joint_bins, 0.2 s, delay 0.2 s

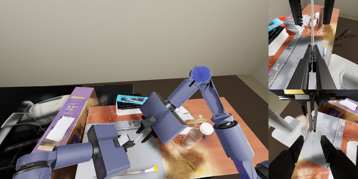R joints -4 90 66 -88 65 115 -65, 541 -30 230, -32 56 -76, 88 48 -2, 32. L joints 13 88 -34 -116 -26 79 -10, 520 10 200, 36 -67 -65, -88 -47 1, 1. Base. Camera 363 -2 654, 70 1 -72, 2 -100 1

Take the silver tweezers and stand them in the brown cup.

128 128 128 128 128 128 128 78 128 128 128 128 128 128 128 0 128 128 128
